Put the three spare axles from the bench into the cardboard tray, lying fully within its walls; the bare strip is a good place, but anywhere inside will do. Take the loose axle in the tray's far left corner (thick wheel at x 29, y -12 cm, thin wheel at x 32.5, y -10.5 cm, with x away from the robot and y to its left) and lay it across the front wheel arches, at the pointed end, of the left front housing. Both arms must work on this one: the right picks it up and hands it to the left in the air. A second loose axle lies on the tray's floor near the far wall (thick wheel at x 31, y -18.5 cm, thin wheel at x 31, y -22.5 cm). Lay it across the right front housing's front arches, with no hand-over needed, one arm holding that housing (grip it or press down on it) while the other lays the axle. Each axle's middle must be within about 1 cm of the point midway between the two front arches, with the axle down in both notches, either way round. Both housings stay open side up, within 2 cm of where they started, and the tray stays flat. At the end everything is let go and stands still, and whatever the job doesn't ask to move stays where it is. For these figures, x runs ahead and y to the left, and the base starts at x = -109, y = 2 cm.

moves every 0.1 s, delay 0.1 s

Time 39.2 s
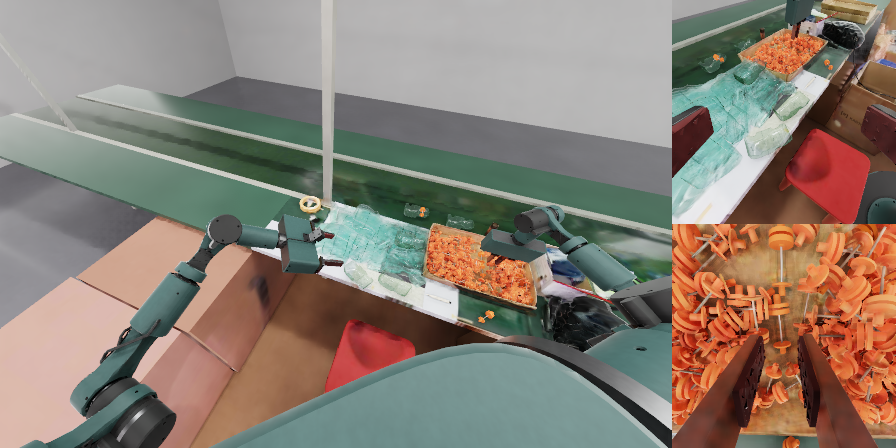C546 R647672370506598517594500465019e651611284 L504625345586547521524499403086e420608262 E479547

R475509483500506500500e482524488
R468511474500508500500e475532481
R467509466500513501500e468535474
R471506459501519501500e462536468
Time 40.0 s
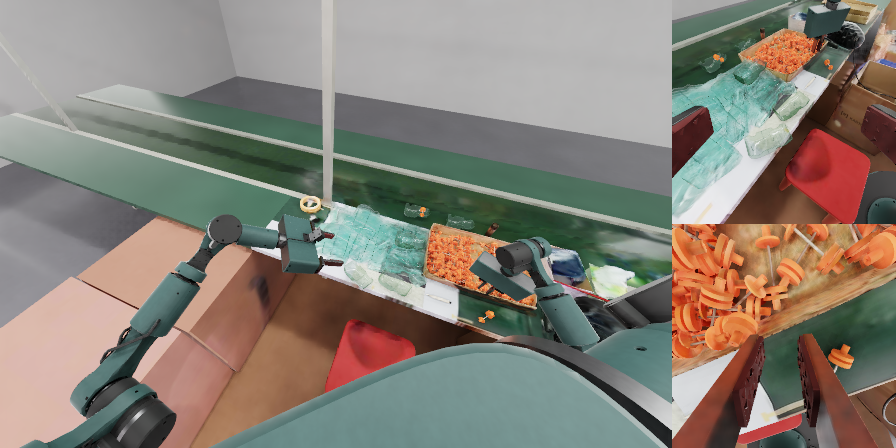C546 R631675337513598513564501423019e627632262 L504625345586547521524499403086e420608262 E479547

R502498455499521500500e472508470
R501499472499512500500e483504482
R500500490499505500500e493501494
hold
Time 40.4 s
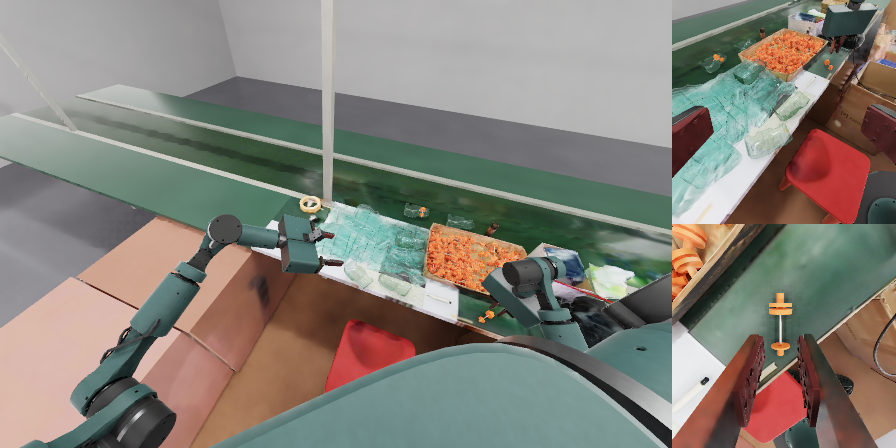C546 R632674324515598508546500411019e618635253 L504625345586547521524499403086e420608262 E479547

hold
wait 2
R500506500
R500512500
R500513501
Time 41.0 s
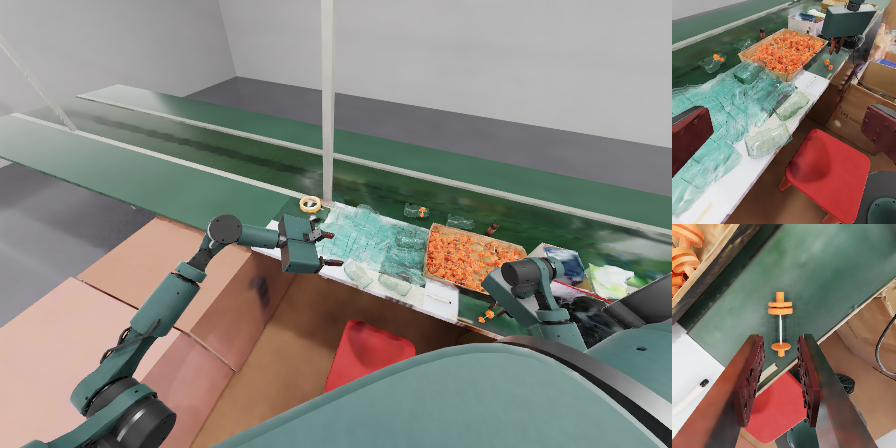C546 R631677325515598508546500411019e617635252 L504625345586547521524499403086e420608262 E479547

R500513501
R500513500500499499500
R500513500
R501513500
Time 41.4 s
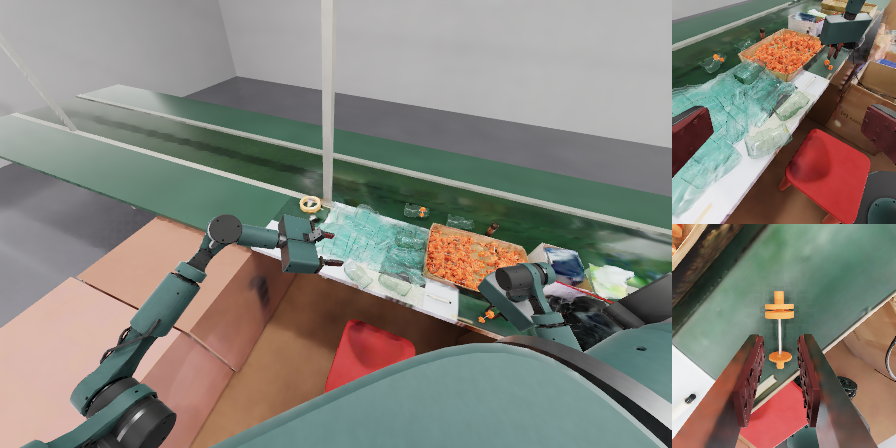C546 R632682325516598508546500411019e616635250 L504625345586547521524499403086e420608262 E479547

R500514501
R500514501
R500513500
R500510500
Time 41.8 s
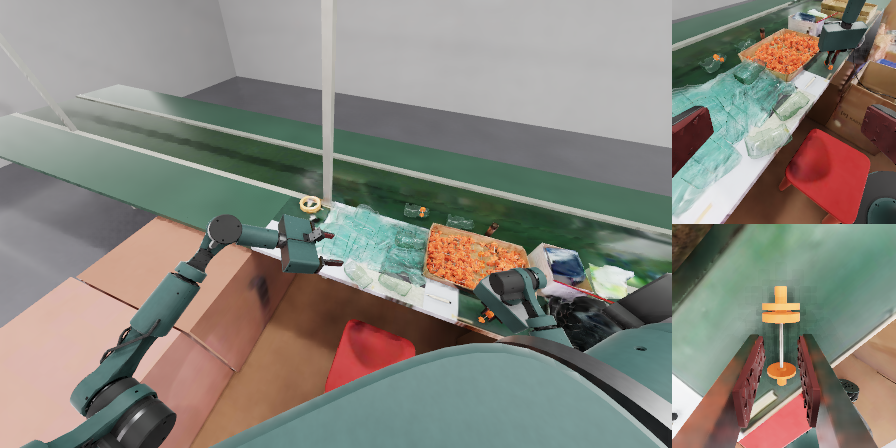C546 R632688325516598508546500411019e615635249 L504625345586547521524499403086e420608262 E479547

R500507500
R500504500
hold
R500501500501500500495
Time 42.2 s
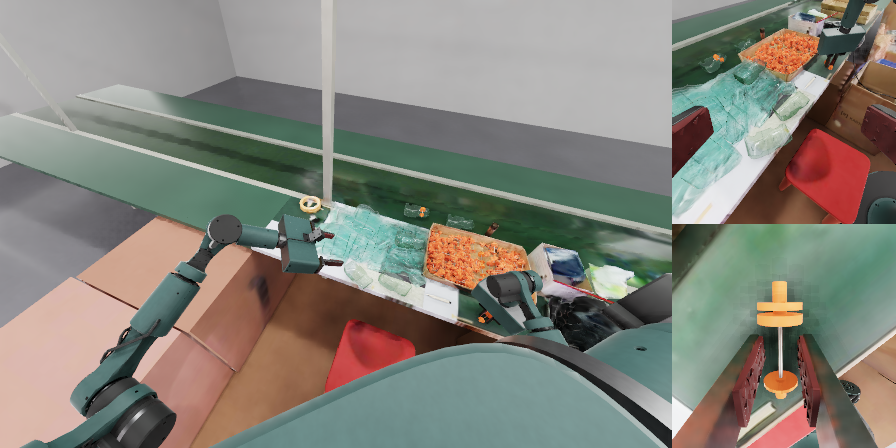C546 R632690325516598508546500411019e615635248 L504625345586547521524499403086e420608262 E479547

R500501500501500500495
R500500500500500500491
R500500500500500500492
R500500500500500500495
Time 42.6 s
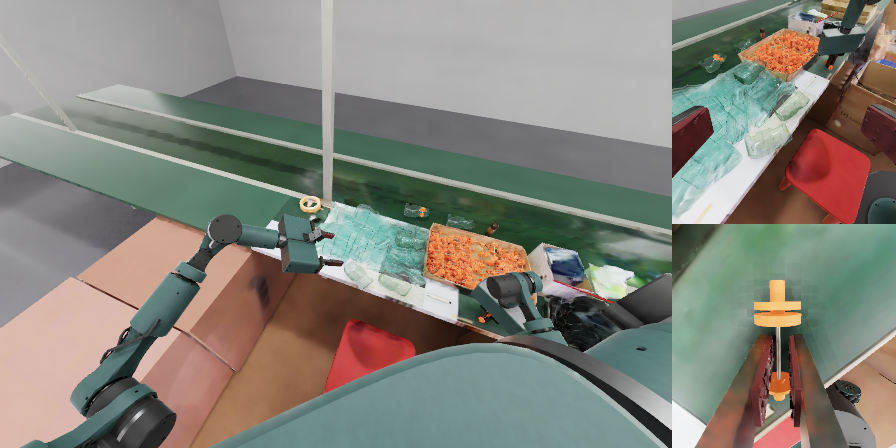C546 R632691325516598509546500411005e615635247 L504625345586547521524499403086e420608262 E479547

R500500500500500500495
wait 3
R500500500500500500505
R500494500
R500488500
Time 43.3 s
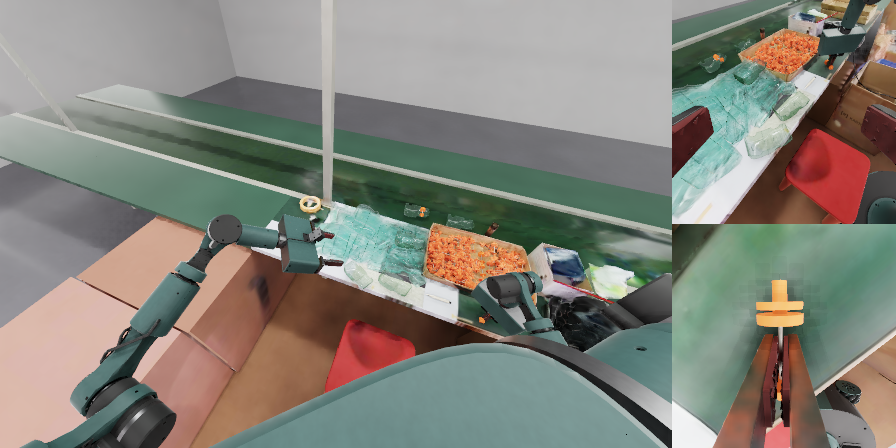C546 R632690325516598508546500411002e615635248 L504625345586547521524499403086e420608262 E479547

R500486500
R500486500
R500487500
R500487501
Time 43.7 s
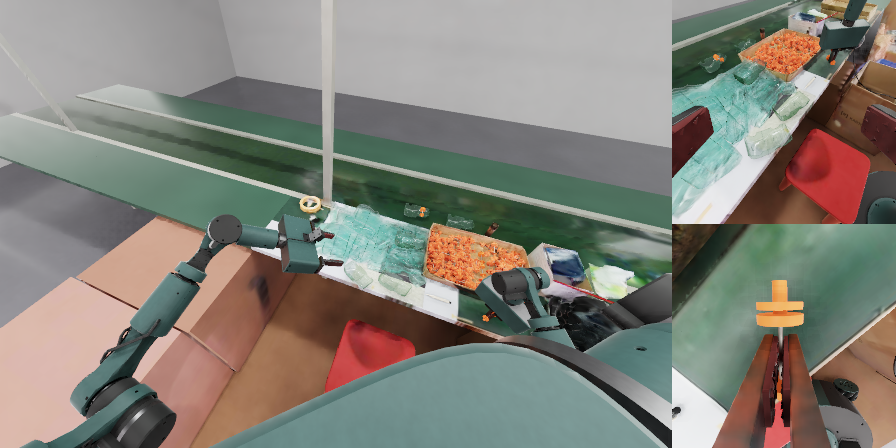C546 R632684325516598508546500411002e616635249 L504625345586547521524499403086e420608262 E479547

R500490501
R500489500
R500487500
R500486501
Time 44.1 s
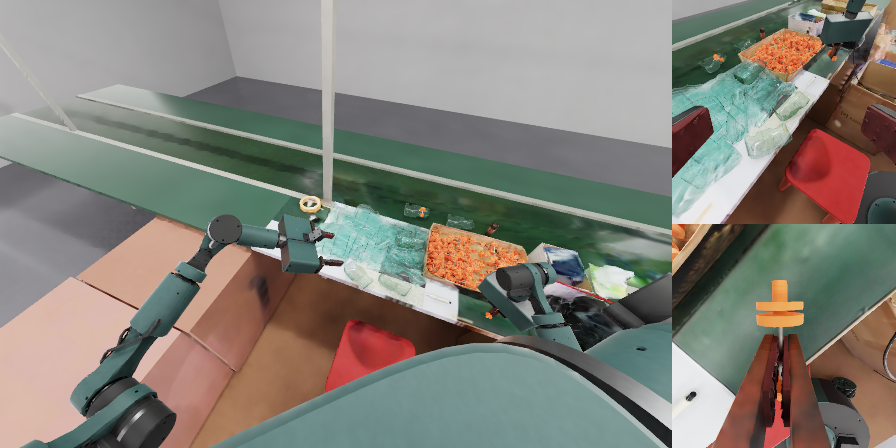C546 R632679325516598508546500411002e617635251 L504625345586547521524499403086e420608262 E479547

R500486500
R500487500
R500487500
R500490500
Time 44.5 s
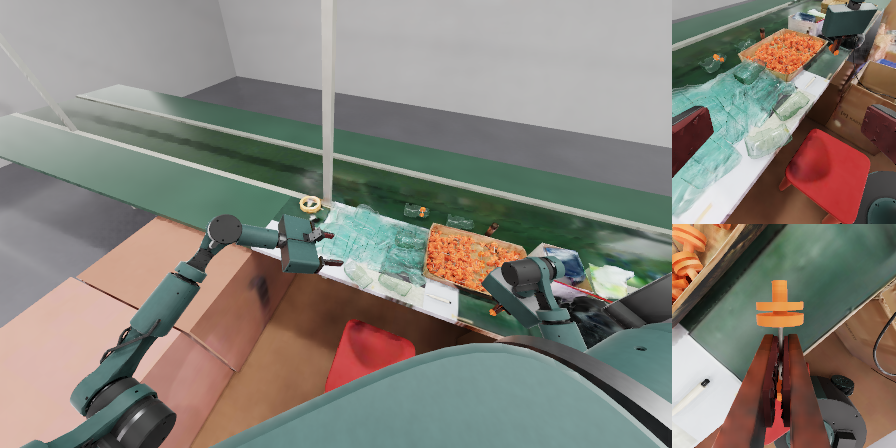C546 R632673325516598508546500411002e617635253 L504625345586547521524499403086e420608262 E479547

R500496500
R500499500
hold
hold
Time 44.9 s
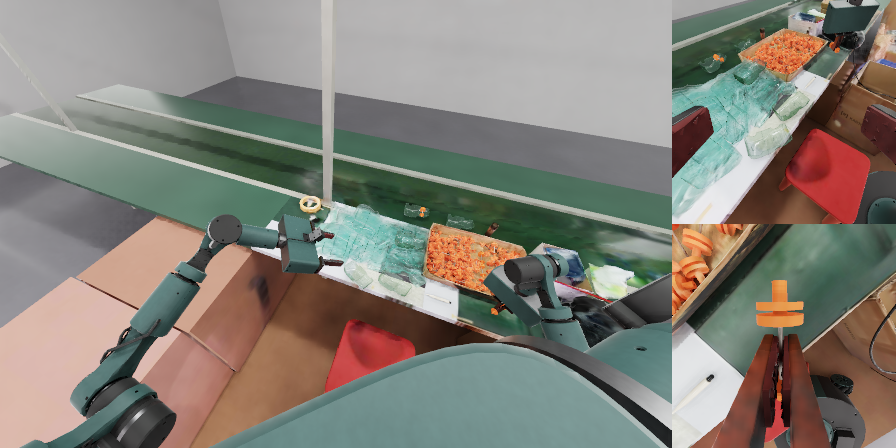C546 R632672325516598508546500411002e619635255 L504625345586547521524499403086e420608262 E479547

R499501506500498500500e502500504
R494503520501491501500e507499513
R488505537501483501500e514497524
R485506550501477501500e520493536
R485507558501473501500e525489543
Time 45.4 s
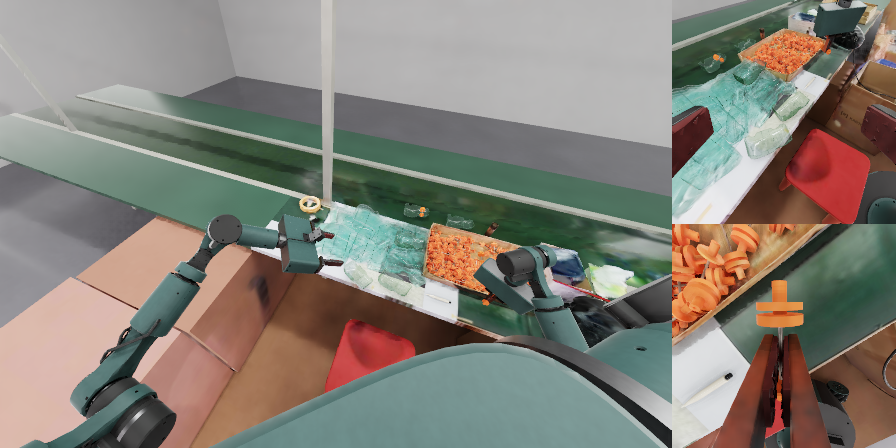C546 R627674339512598513566502425002e624633264 L504625345586547521524499403086e420608262 E479547

R489507560500472501500e528483547
R497505558499473500500e529477549
R507502554499476499500e530472547
R519499550499480499500e529467542
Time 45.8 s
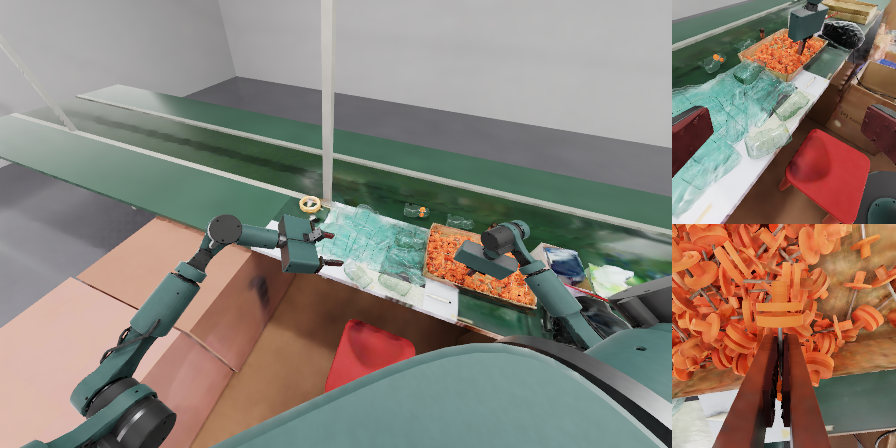C546 R626677367505599515592501462002e637622285 L504625345586547521524499403086e420608262 E479547

R531496544500485499500e528464536
R539492538500490499500e525464529
R543489531501494499500e521466523
R541488525502498499500e518471515
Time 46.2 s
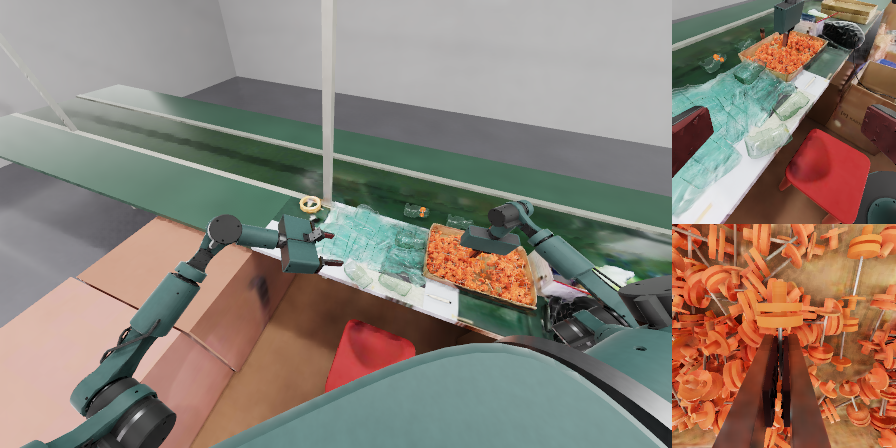C546 R639674381503599516597501476002e646610296 L504625345586547521524499403086e420608262 E479547

R534489517502500499500e513478510
R521492510e507487505
R508497503e502495502
hold
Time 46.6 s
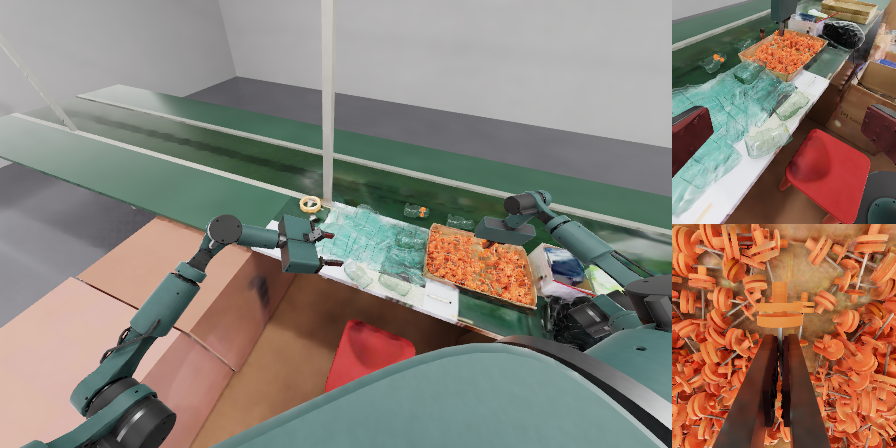C546 R649671386505598517597500475002e650603300 L504625345586547521524499403086e420608262 E479547

hold
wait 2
R500506500
R500512501
R500514500
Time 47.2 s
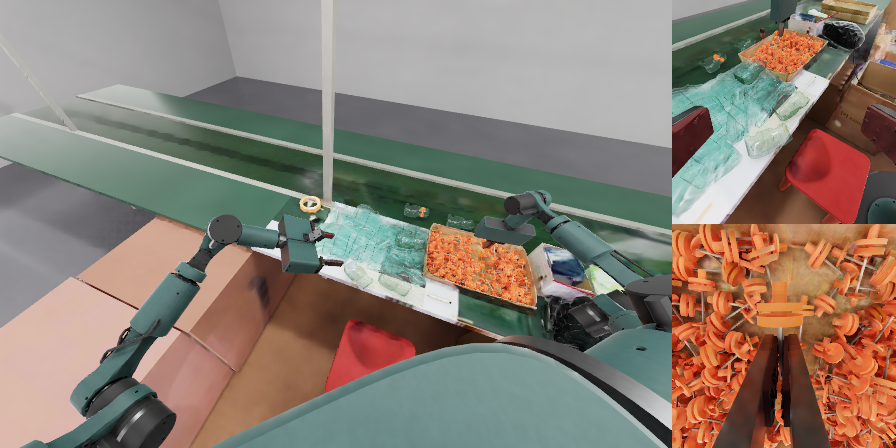C546 R649673386504598518597500475002e650603300 L504625345586547521524499403086e420608262 E479547

R499514500
R499509500e503496500
R499508500e504495500
R501511500
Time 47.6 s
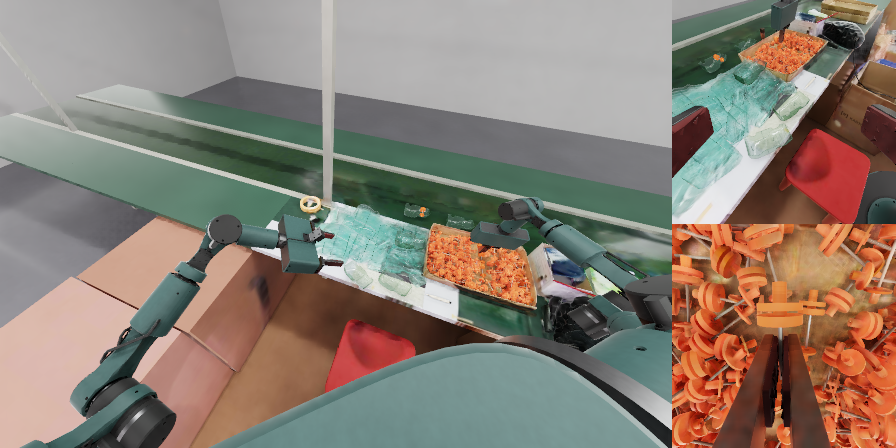C546 R648678386504598518597500476002e649604300 L504625345586547521524499403086e420608262 E479547

R501514500
R500513500
R499509500
R500505500
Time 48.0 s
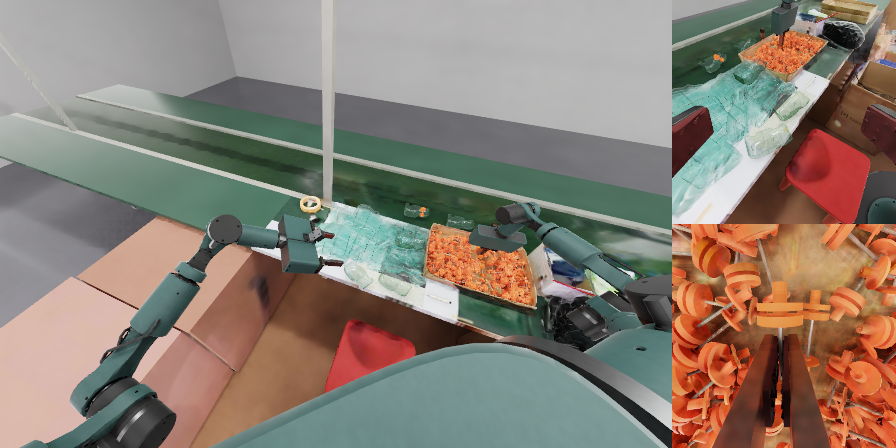C546 R649683387504598518597500475002e649604301 L504625345586547521524499403086e420608262 E479547

R500503500e504494500
R500502500500499500514e505494500
R501500500500499500508
hold
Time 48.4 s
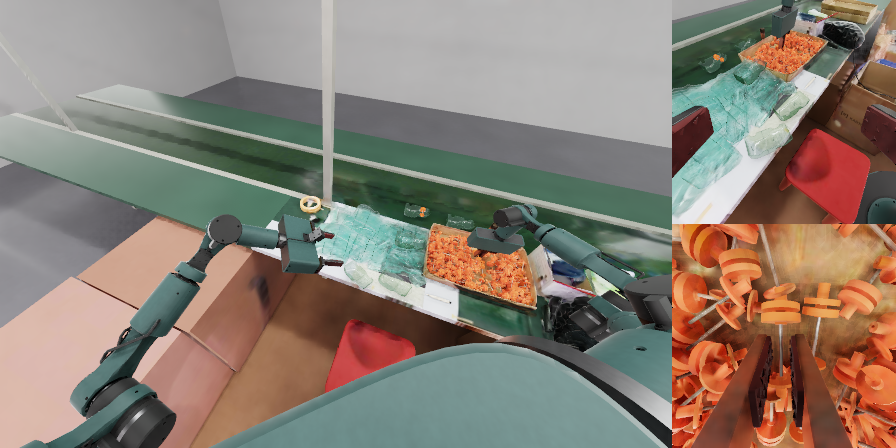C546 R648684386504598517597500477011e649603301 L504625345586547521524499403086e420608262 E479547

hold
hold
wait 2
R500494500
R500488500
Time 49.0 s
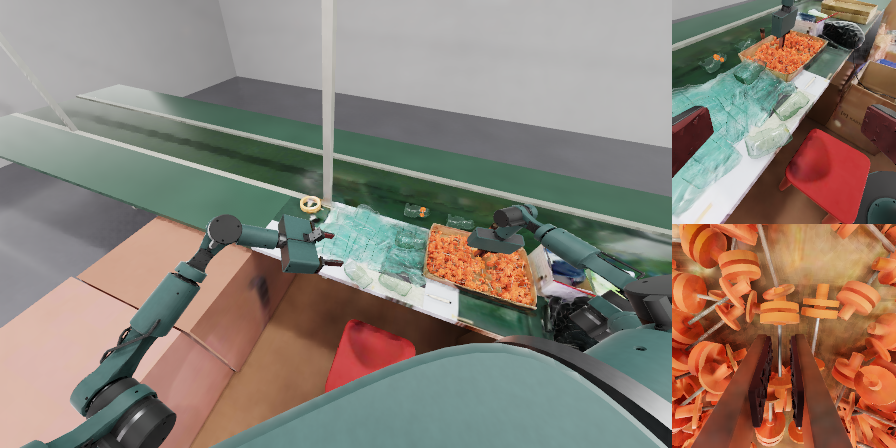C546 R649683386504598518597500477010e649603301 L504625345586547521524499403086e420608262 E479547

R500487500
R500487500
R500486500
R501486500e508489499
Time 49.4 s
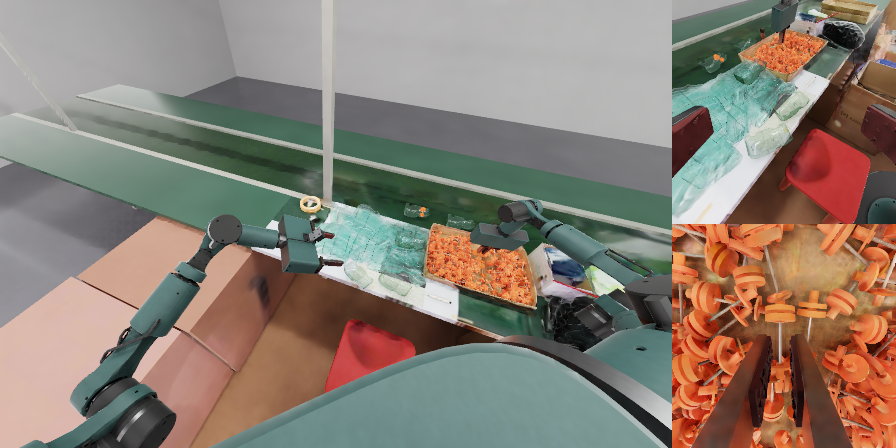C546 R649677386504598518597500477010e651600301 L504625345586547521524499403086e420608262 E479547

R501486500e508489499
R501491499
R500497500
hold
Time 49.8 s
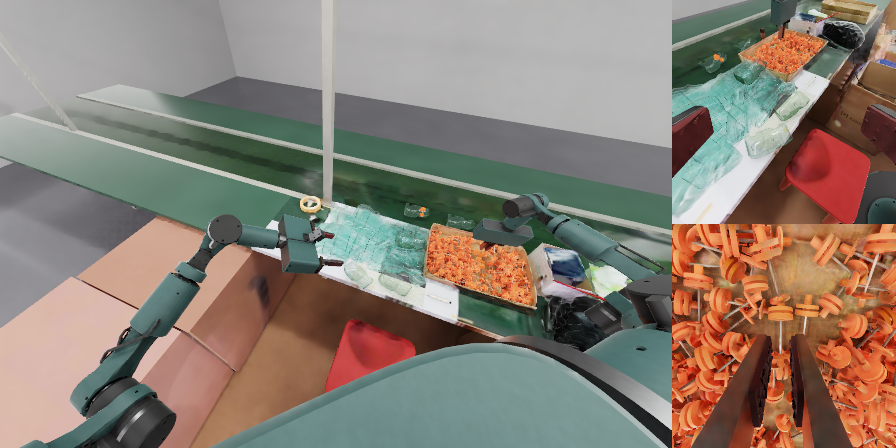C546 R649674386504598518597500477010e652599302 L504625345586547521524499403086e420608262 E479547

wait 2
R479505513502495500500e491506508
R432510544507483500500e467517529
R395504565511474500500e448520544
R407494555510478499500e454512537
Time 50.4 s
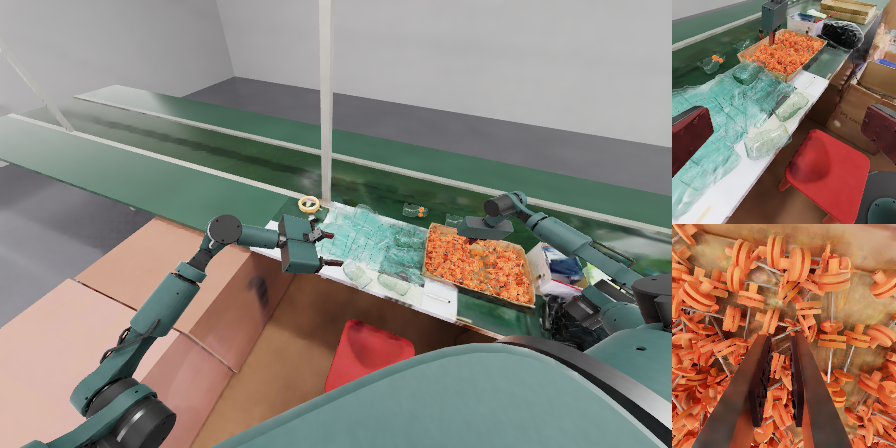C546 R624676402499596527600501499010e644602309 L504625345586547521525499403086e419608261 E479547

R458494524505491499500e479504517
R493499505
hold
hold
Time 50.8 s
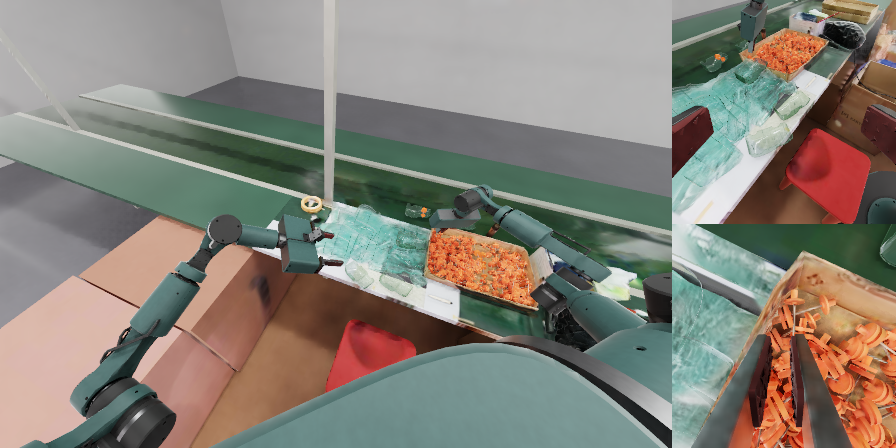C547 R614674410498595531600500508010e636604317 L506624347586547521525499403086e421607263 E479547

hold
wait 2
R501508504e495501503
R503524512500501501500e485504508
R503526513e482505509
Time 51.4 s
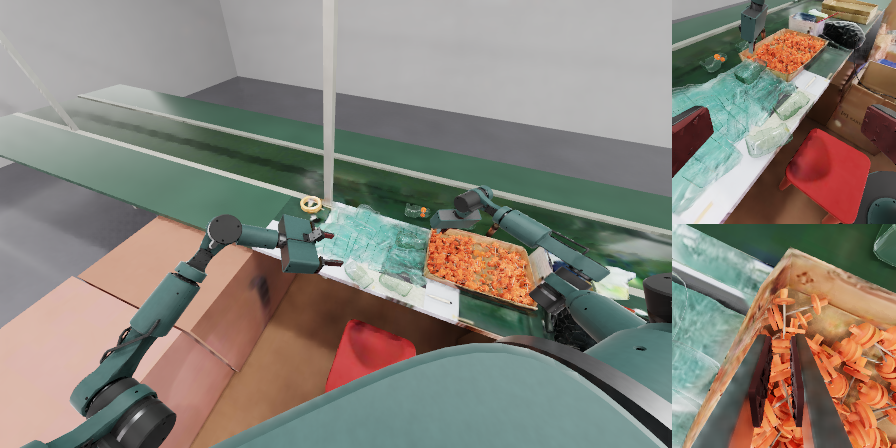C547 R616680413498595531600500506010e634604319 L506624347586547521525499403086e421607263 E479547

R500512506e491502505
hold
hold
hold
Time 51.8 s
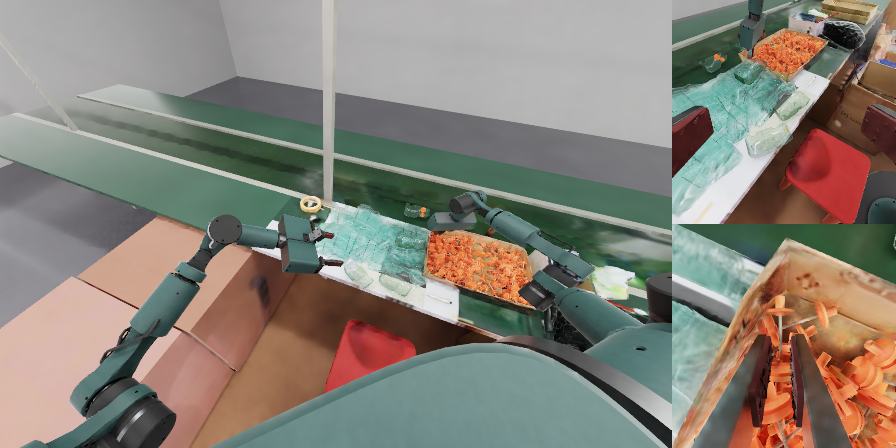C547 R615682414498595531600500506010e631605320 L505624347586547521525499403086e421607263 E479547

hold
R499502501500501499500
R499504503
R499506503
R499507503
R500507502e499494505
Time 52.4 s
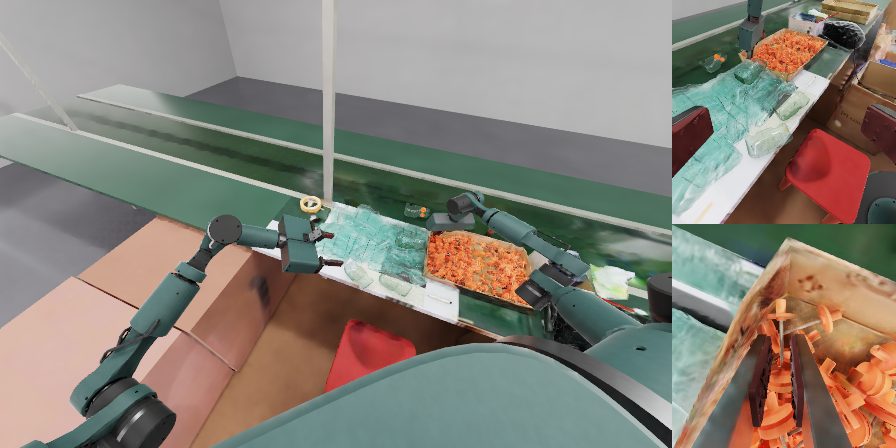C547 R615684416499595531600500505010e630605321 L505624347586547521525499403086e421607263 E479547

R500506502e501492505
R501504501
R500502501
R500501500500500500495
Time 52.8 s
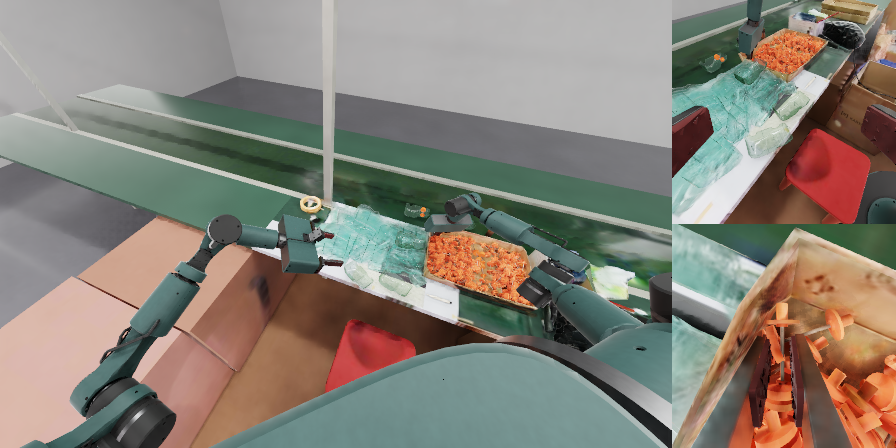C547 R615686416499595531600499506010e629604323 L505624347586547521525499403086e421607263 E479547

R500500500500500500495
R500500500500500500496
hold
hold
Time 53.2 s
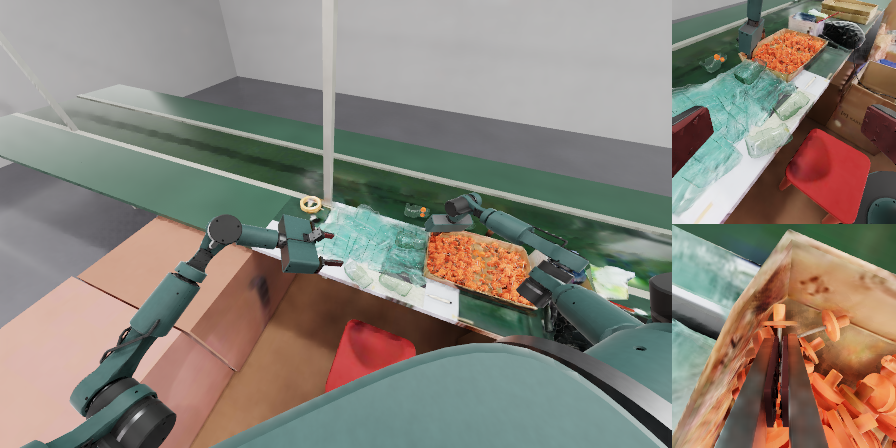C547 R615686416499595531600499506001e629604323 L505624347586547521525499403086e421607263 E479547

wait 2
R500494499500500500505
R500488499
R501487499
R500486499e511489501
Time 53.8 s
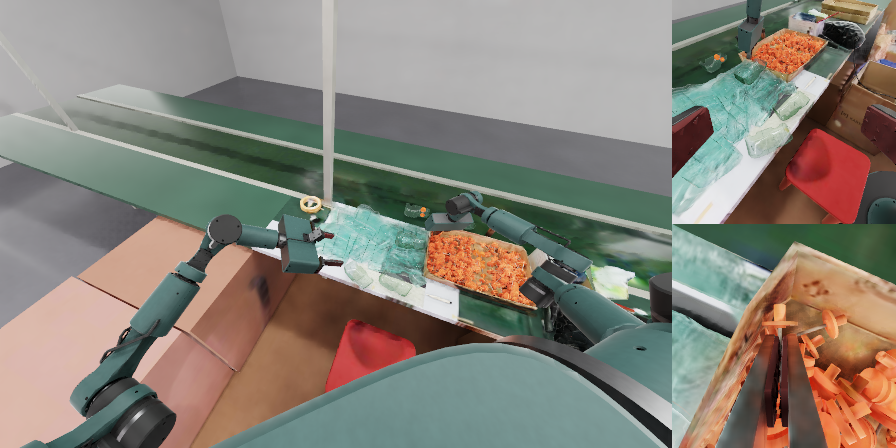C547 R614683416498595531600500506001e631602322 L505624347586547521525499403086e421607263 E479547

R500488498e510488502
R502488498
R501487499
R500486499
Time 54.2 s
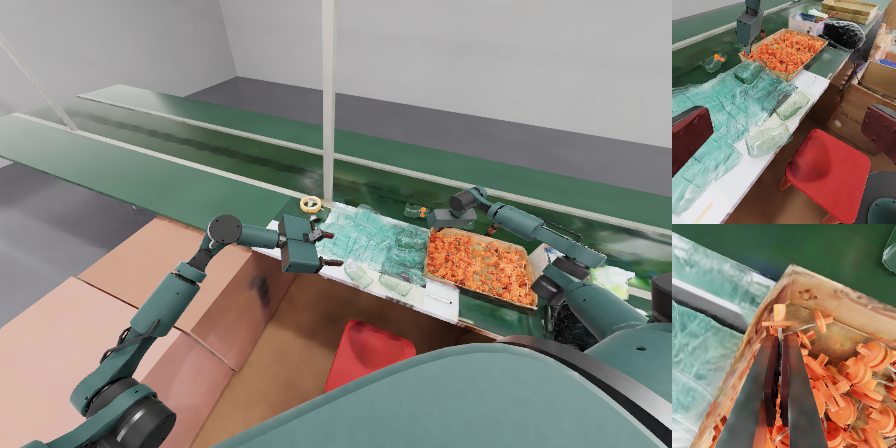C547 R614677415499595531600499506001e635599322 L505624347586547521525499403086e421607263 E479547

R500486499
R501488499
R501494499
hold
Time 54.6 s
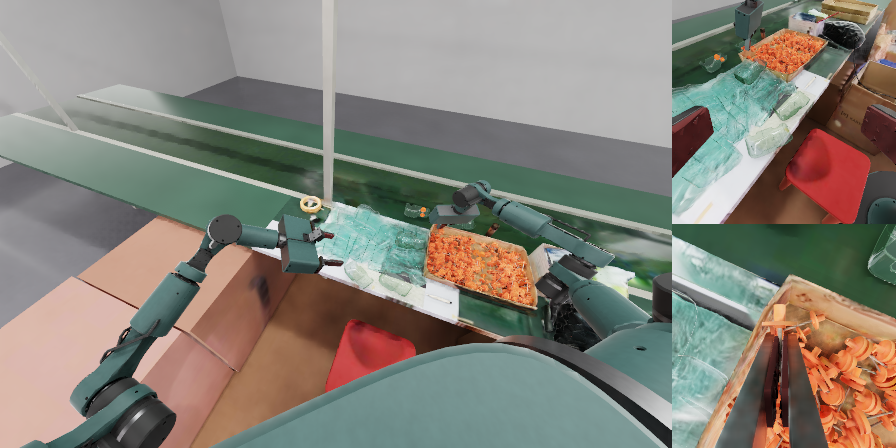C547 R615672415499595531600499506001e637598322 L505624347586547521525499403086e421607263 E479547

hold
hold
R495499501e499500501
R480495502502499503500e500500500
R459490502505498508500e502501498
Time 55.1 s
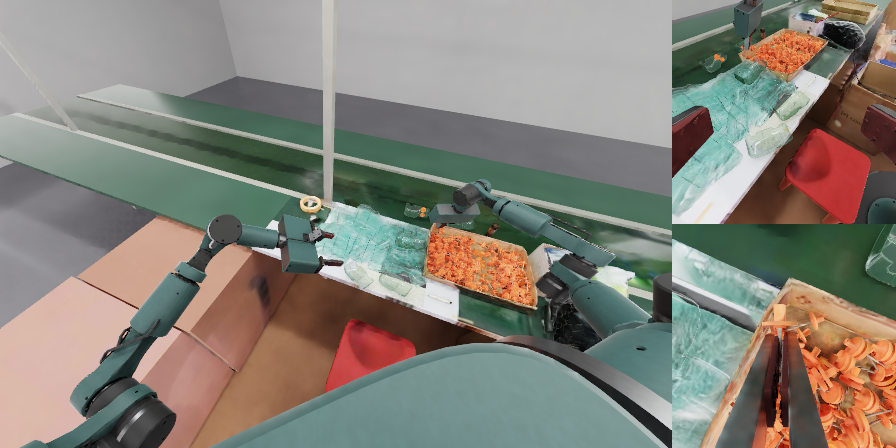C547 R611671415497594533600501506001e637597322 L505624347586547521525499403086e421607263 E479547

R441486500507497511500e502501497
R426481494507497514500e502501498
R414476484506496518500e502501497
R406472471504495520500e502502497
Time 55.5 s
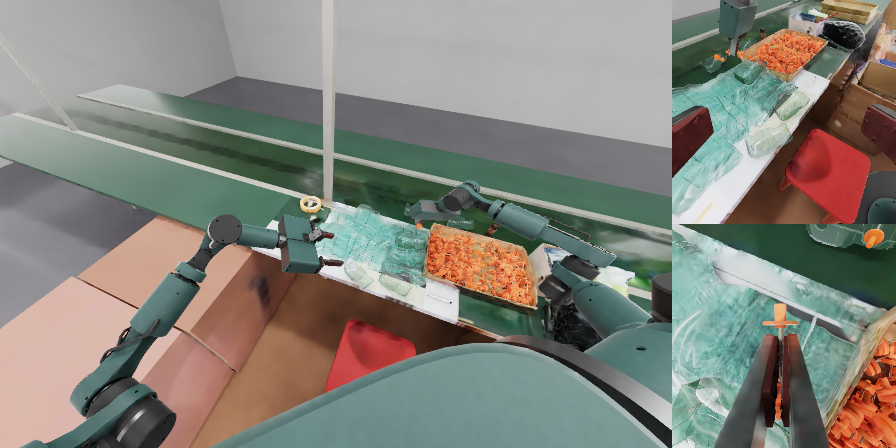C547 R579662413474587542597523512001e637598321 L505624347586547521525499403086e421607263 E479547

R403468457501494522500e502501497
R404464445498493524500e502501497
R411462434495493524500e502501497
R421461426493492523500e502501496
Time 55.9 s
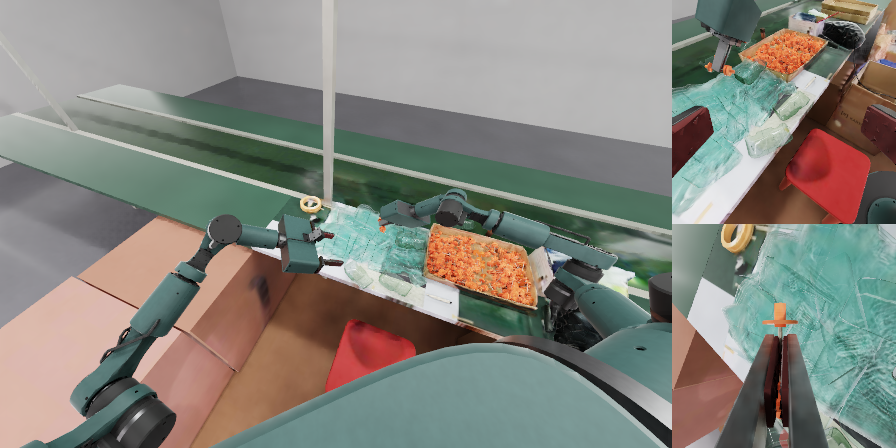C547 R533645385438571534578560519001e638598320 L505624347586547521525499403086e421607263 E479547

R434461423491492521500e502501496
R448463427490492518500e502501497
R462468437491493514500e501501498
R475475452493495510500e501501498
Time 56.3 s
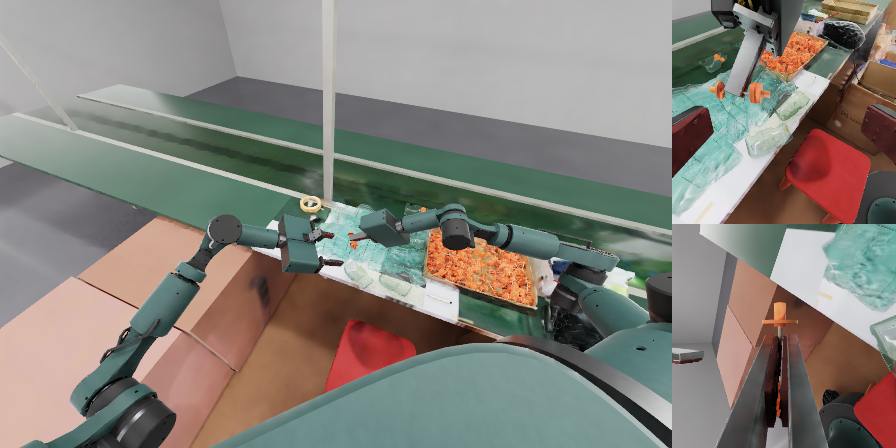C547 R513631358420557518560578516001e639599319 L505624347586547521525499403086e421607263 E479547

R487486472496497506500e501500499
R496495490e501500499
hold
hold
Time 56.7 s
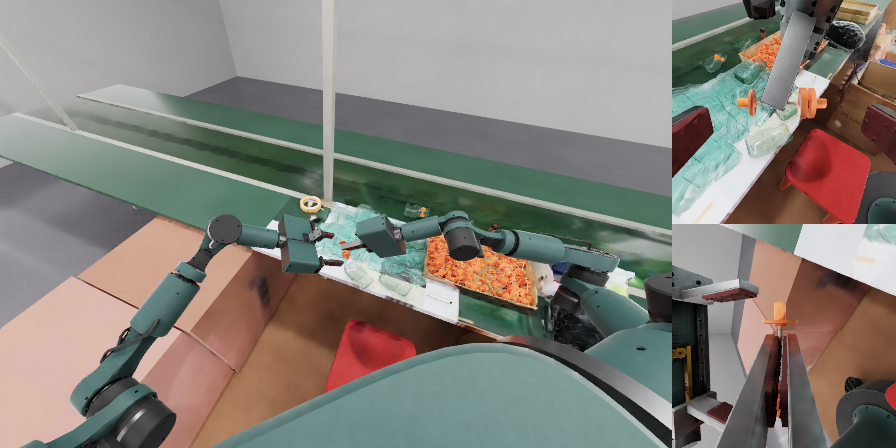C547 R510628350417554514555582515001e639599318 L505624347586547521525499403086e421607263 E479547

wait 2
L503501501
L506503502
L506503502
L505502502
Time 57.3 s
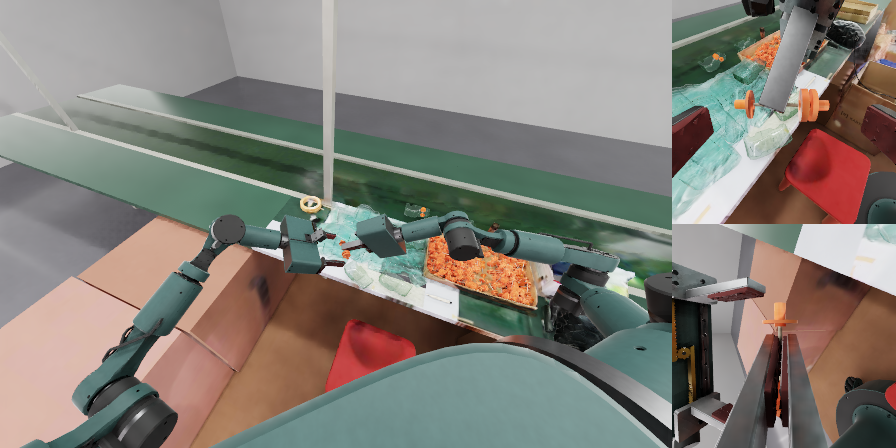C547 R510628350417554513555582515001e639599318 L507626347586547521525499403086e422607263 E479547

L505502502
L504502502
L504502501501501500500
L504501501
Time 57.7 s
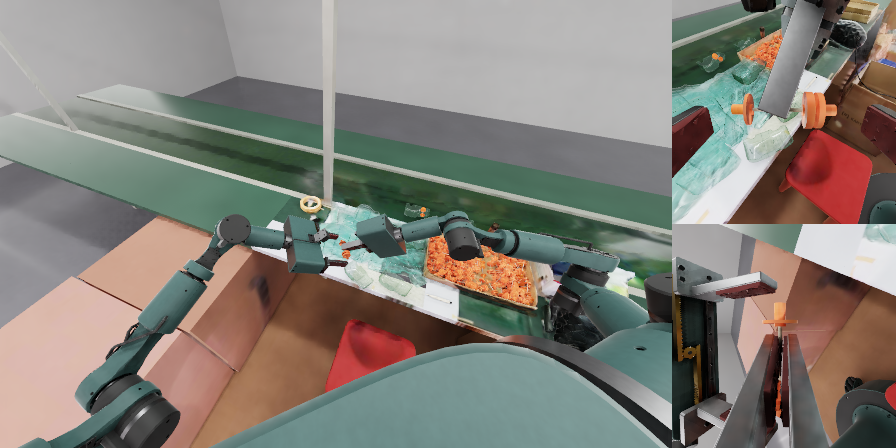C547 R510628350417554514555582515001e639599318 L509627348586547521524500403086e424606264 E479547

L503501501
L503501501
L504501501
L504501501
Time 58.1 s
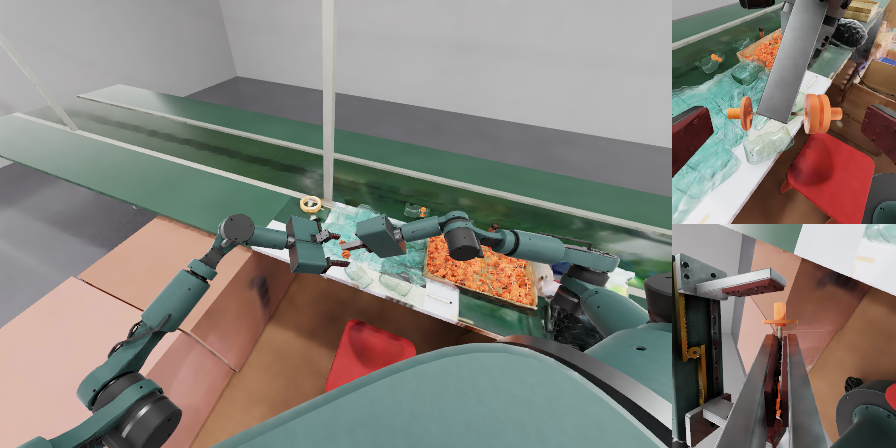C547 R510628350417554514555582515001e639599318 L510627348586547521524500403086e425605264 E479547

L503501501
L503501501
L503502501
L503502501
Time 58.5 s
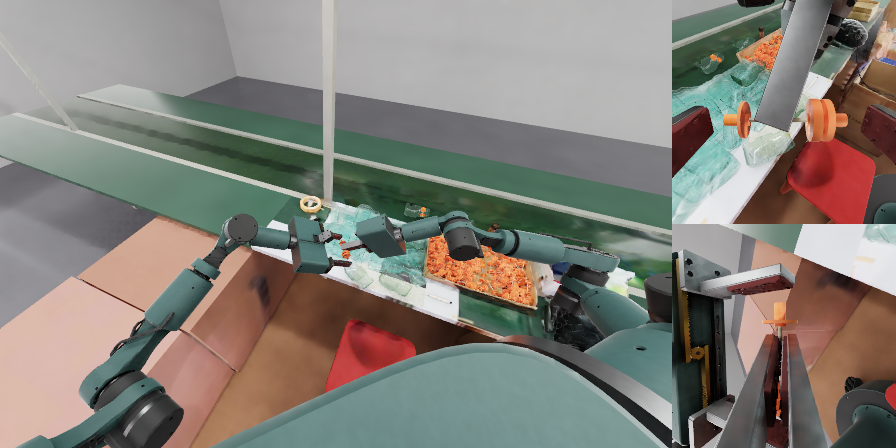C547 R510628350417554514555582515001e639599318 L512628349586547521524500403086e425604264 E479547

L502501501
L502500501
hold
L501500500501500500495
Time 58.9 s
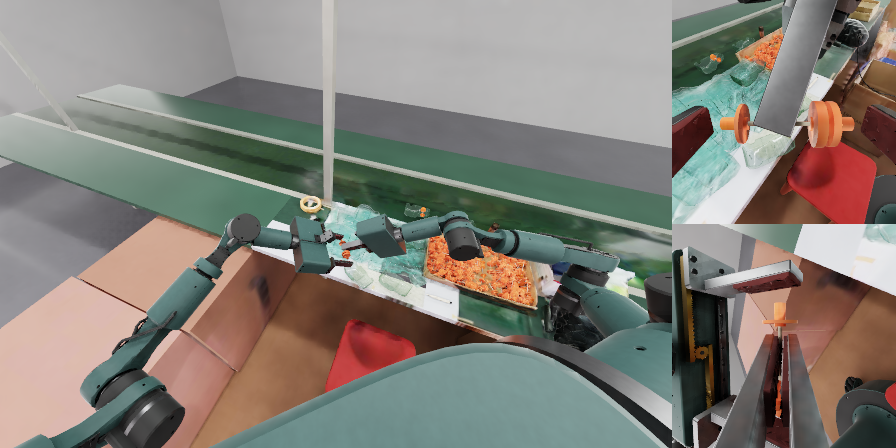C547 R510628350417554514555582515001e639599318 L512628349586547521524500403086e426604265 E479547

L501500500501500500495
L500500500500500500489
L500500500500500500489
L500500500500500500489
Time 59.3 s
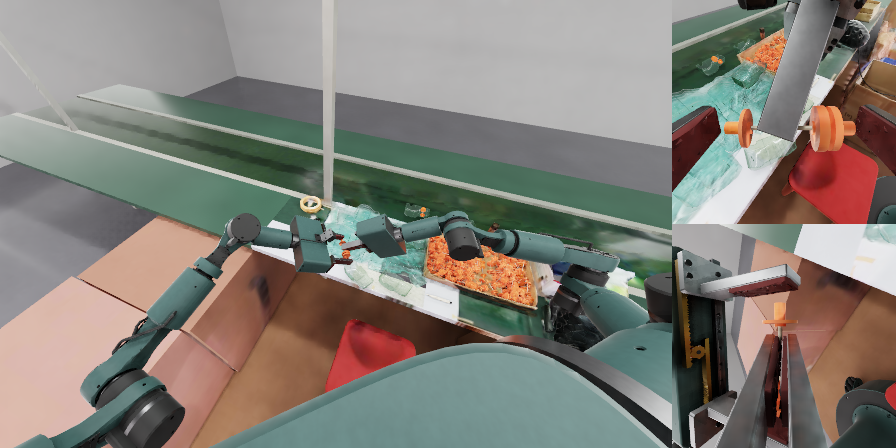C547 R510628350417554514555582515001e639599318 L512628349586547522524501403075e426604265 E479547

L500500500500500500489
L500500500500500500489
L500500500500500500489
L500500500500500500489
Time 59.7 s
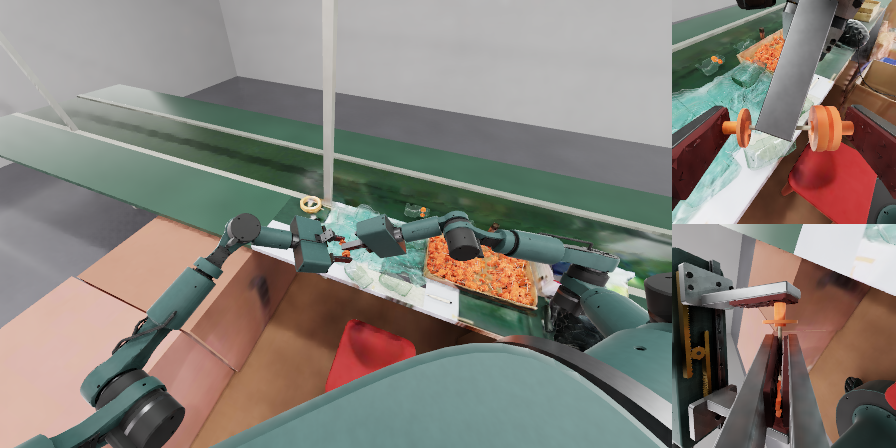C547 R510628350417554514555582515001e639599318 L512628349586547521524501403062e426604265 E479547

L500500500500500500489
L500500500500500500489
L500500500500500500495
L500500500500500500495
